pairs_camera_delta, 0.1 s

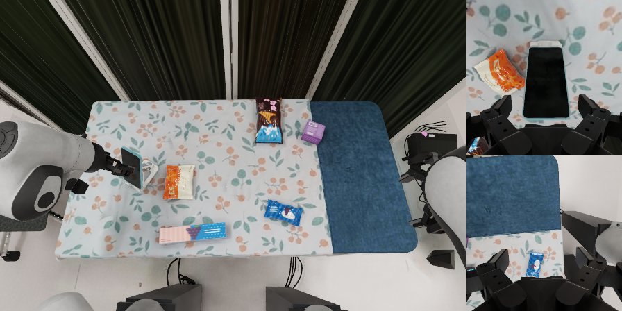R 372 95 535, -2 43 90, -5 90 -43, 85. L -332 21 737, 17 14 98, -87 -45 21, 85. Camera 867, -1 -40 -92

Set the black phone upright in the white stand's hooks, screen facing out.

done
